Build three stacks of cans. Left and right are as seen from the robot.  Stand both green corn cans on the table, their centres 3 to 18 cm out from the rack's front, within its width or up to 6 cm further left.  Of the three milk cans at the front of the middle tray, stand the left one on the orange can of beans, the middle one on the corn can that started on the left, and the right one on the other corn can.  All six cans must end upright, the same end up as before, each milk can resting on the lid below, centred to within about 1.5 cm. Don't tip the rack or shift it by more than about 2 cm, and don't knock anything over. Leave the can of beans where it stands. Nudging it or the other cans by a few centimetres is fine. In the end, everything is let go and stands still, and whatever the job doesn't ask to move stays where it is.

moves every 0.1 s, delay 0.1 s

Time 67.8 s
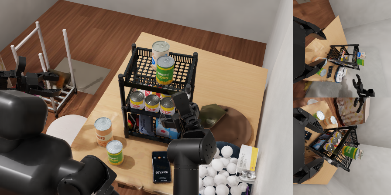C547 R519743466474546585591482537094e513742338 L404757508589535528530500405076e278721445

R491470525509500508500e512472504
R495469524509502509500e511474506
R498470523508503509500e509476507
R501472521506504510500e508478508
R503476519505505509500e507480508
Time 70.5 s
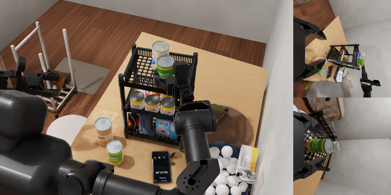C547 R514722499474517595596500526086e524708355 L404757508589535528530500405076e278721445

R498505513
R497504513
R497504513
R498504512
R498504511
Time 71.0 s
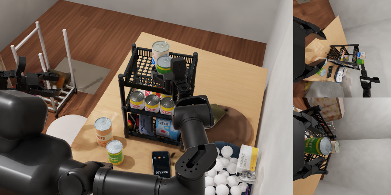C547 R512723506474517595596500526086e524703362 L404757508589535528530500405076e278721445

R500503506499501500469
R500502502499501500469
R500501500500500500474
R500500500500500500486
R500500500500500500486
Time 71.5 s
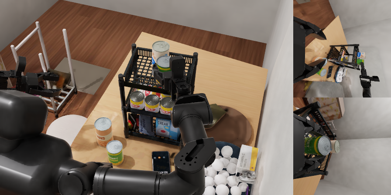C547 R512724508475517595597500525070e524701364 L404757508589535528530500405076e278721445

R500500500500500500486
R500494500
R500487500
R500479500
R499470501
R499468489503496500490
R500471477502492499490
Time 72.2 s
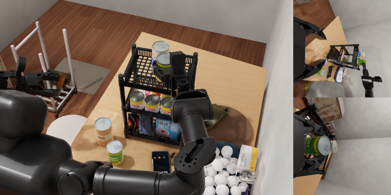C547 R511719507474519594596501527070e524701363 L404757508589535528530500405076e278721445

R499470467502490500490
R495464463503489500490
R490462461503489500490
R486463461503488500490
R481463462503487500490
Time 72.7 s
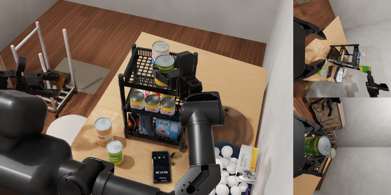C547 R508708489456520587589502545070e524709352 L404757508589535528530500405076e278721445

R480464464503488500490
R477465466503488499490
R475466467503488499490
R476470472502490499490
R478474476502491500490
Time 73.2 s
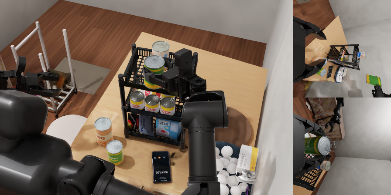C547 R497694471438519576577501563070e523713348 L404757508589535528530500405076e278721445

R487483487502495500490
R496491496
R500496499
R500495499
R500495499
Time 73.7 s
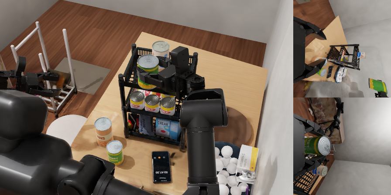C547 R492690467433518572573501568070e523713348 L404757508589535528530500405076e278721445

R500496500
R500498500
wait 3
R504502501e500502500
R515509503501503501490e499509497
R532521505502507502490e497520494
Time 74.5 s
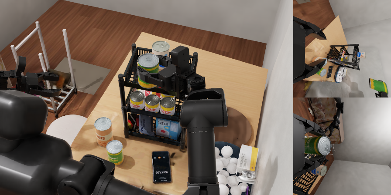C547 R494689467433517573574500568070e522715347 L404757508589535528530500405076e278721445

R546536507503509503490e495531491
R553551506503511503490e492539490
R555567503502512503490e488545488
R550581499501512503490e483550487
R541596496499511503490e477553488
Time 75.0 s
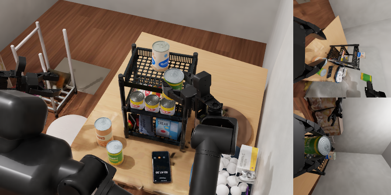C547 R518711469448510585585497552070e518732343 L404757508589535528530500405076e278721445

R526606493498509502490e471554489
R509612491497506501490e466553491
R488614489496503501490e461551493
R469610490496501501490e457547494
R452603490496498501490e455543496
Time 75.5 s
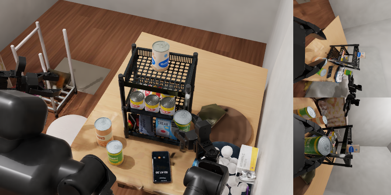C547 R526765465460513591591498540070e502758338 L404757508589535528530500405076e278721445

R440591491496495501490e455537499
R433576493497494501490e458530500
R433560495498493500490e462524501
R439546496499493501490e468518502
R452531498500494501490e476513502
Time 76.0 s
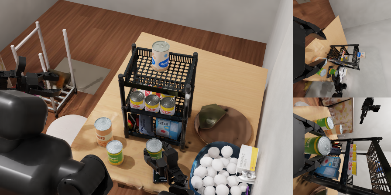C547 R497804462453518587588499548070e482774337 L404757508589535528530500405076e278721445

R468518498500496501490e485507501
R486506499e494502500
R495501499
R497501499
R497501499
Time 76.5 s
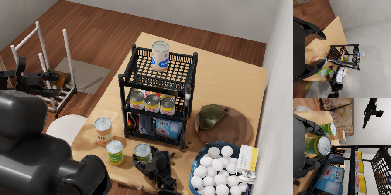C547 R487810461450517585586500551070e476777338 L404757508589535528530500405076e278721445

R497501499
R497501499
R498500500
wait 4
R499502500
R499503499
R499504499499500499490
R500504499
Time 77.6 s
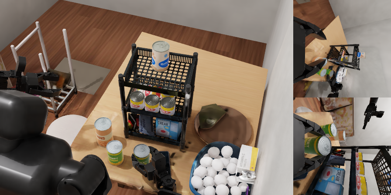C547 R486811461449518584586500552070e476777338 L404757508589535528530500405076e278721445

R500504500
R500505500
R500504500
R500502501500501500521
R501501501501500500521
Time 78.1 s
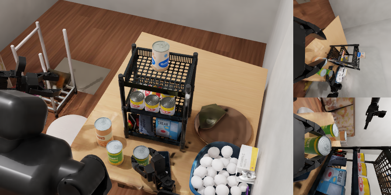C547 R486813461449519584586500552071e476778338 L404757508589535528530500405076e278721445

R501501500500500500518
R501503499499501501509
R500503499
R501504499
R501503499
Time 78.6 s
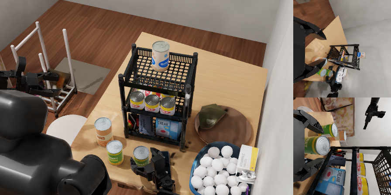C547 R486812461449518584586500552091e475778338 L404757508589535528530500405076e278721445

hold
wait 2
R500491500
R501482500
R501471500
R500467500
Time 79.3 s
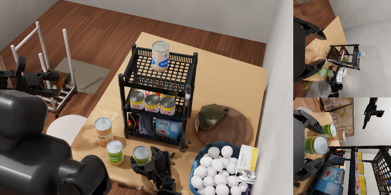C547 R486808461450518585586501551091e476777337 L404757508589535528530500405076e278721445

R509470501501504499500
R519475502501508499500
R527475504500512500500
R531470508500515500500
R530468512501516499500
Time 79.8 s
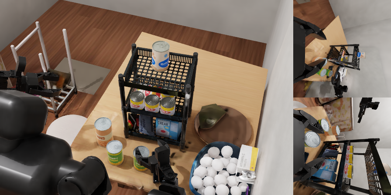C547 R495795463462518591592501538091e477774332 L404757508589535528530500405076e278721445

R528468515501515499500
R526468519501515500500
R525465523502515500500
R521465526502515500480
R519465528501515499480
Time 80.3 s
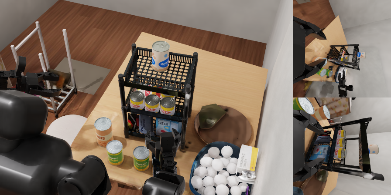C547 R510781471490519598600501510090e476776336 L404757508589535528530500405076e278721445

R514468526501513499483
R510471523502511499493
R504483514502505500500
R498492506
R499499501
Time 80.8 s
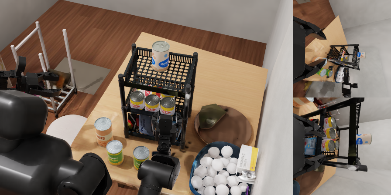C547 R516770481509518598600500491071e477780346 L404757508589535528530500405076e278721445

hold
hold
R499498501
R499498501
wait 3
R500500505
R500501510
R502502512
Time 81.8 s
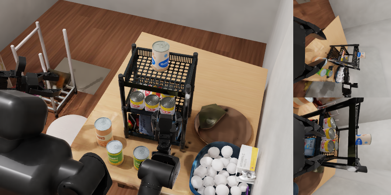C547 R516769482508517598600500492071e478780348 L404757508589535528530500405076e278721445

R502502512
R503502513
R502503513
R503503512
R502502512
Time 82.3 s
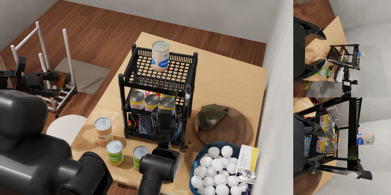C547 R516770489508517598600500492071e480781353 L404757508589535528530500405076e278721445

R503501512
R502502513
R503502513
R502502513
R503502511
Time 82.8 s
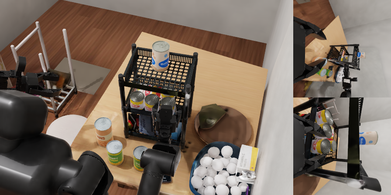C547 R517771495508517598600500492071e481781359 L404757508589535528530500405076e278721445

R502502510
R502501506500501500477
R501500502500501500477
R501501500500501500481
R501501500499500500485
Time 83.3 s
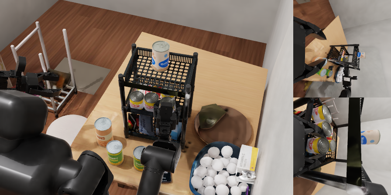C547 R517772498508517598600500491064e482781362 L404757508589535528530500405076e278721445

R500501500499500500485
R500501500500500500485
R500495500
R500489500
R501481500
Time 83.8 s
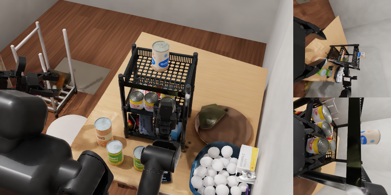C547 R517771498508518598600501491064e482781362 L404757508589535528530500405076e278721445

R502473500
R499472487501499499490
R496473475501498499490
R491473464501497499490
R487471459501496499490
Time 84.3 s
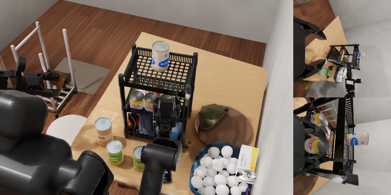C547 R515761492506518598600501494064e484780360 L404757508589535528530500405076e278721445

R481469459500496499490
R477469461500496499490
R473471471501497499490
R474475478501498499490
R484484489
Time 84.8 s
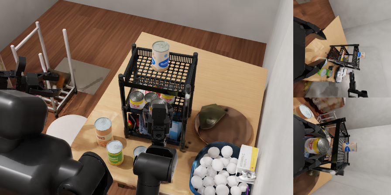C547 R504748474499519598600501501064e481779351 L404757508589535528530500405076e278721445

R497492497
R501498500
R501498500
R501498500
R501498500
R500498500
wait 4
R501501500e500500497
R502507501e497500493
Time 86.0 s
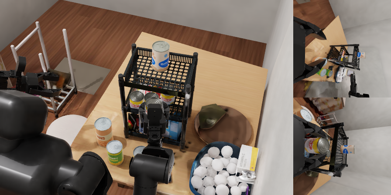C547 R502745472499518598600500501064e480780350 L404757508589535528530500405076e278721445

R502516503501500501490e492500487
R501527503501500503490e486500481
R500537501500500504490e483499477
R499544498e481498474
R495549495e479496472
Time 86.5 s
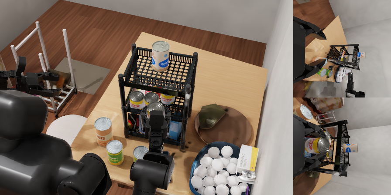C547 R503754473500514599600502500064e475779343 L404757508589535528530500405076e278721445

R490554491e478494470
R485556487e477491469
R480556483498498500490e478489470
R477552480497497499490e479488472
R475547479497497500490e482488476
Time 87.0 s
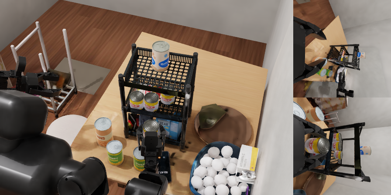C547 R498778468499515599600501501064e465776329 L404757508589535528530500405076e278721445

R476537480498497500490e484489480
R479529483498497500490e488491485
R486519489e493494491
R493509495e497497496
R497503498
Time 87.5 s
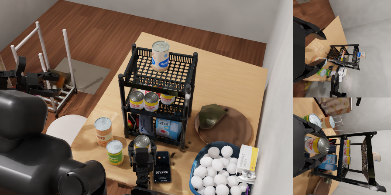C547 R489792461495517598600500505064e459772321 L404757508589535528530500405076e278721445

R499502499
R499501499
R499501499
R499501500
R499501500
hold
R499502500
R499504499
R499504499e512494496
R498505499e516493495
R498504500
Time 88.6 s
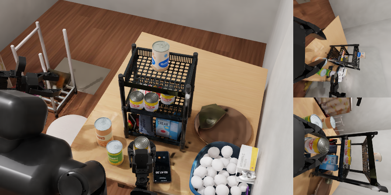C547 R489793460495517598600500505064e460771320 L404757508589535528530500405076e278721445

R499504500
R500503500
R500504500e508497499
R500503500500500500521e510496498
R500503500499500500521
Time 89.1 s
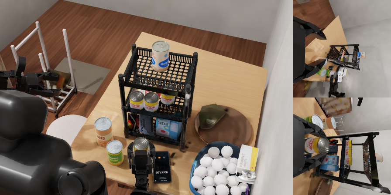C547 R488795460495517598600500505065e463770320 L404757508589535528530500405076e278721445

R499502500499500500519
R499502500499500500509
R500502499
R500502499
hold
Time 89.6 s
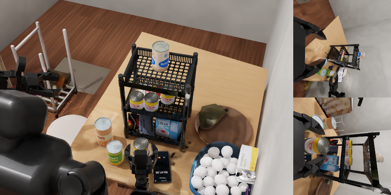C547 R488795460495518598600500505085e465769319 L404757508589535528530500405076e278721445

hold
hold
R501492500
R502484500501500501500
R502474501
R501471500
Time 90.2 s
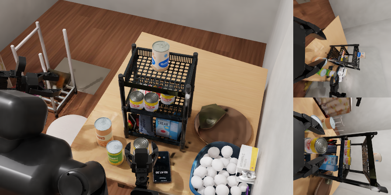C547 R489791460495518598600501505085e466769319 L404757508589535528530500405076e278721445

R509473506501496499500
R518479512501492499500
R526479522500489499500
R527476529500488499500
R525472534501487498500
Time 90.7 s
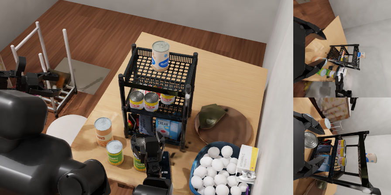C547 R494780466482518597598502518085e478768325 L404757508589535528530500405076e278721445

R522473535501487499500
R520474537501487499489
R518475538501487499489
R515477534501489500490
R512480529501490500495
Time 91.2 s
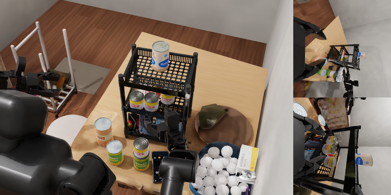C547 R503768483459517590591500541076e499766346 L404757508589535528530500405076e278721445

R506489517500494500500
R504494507
hold
hold
hold
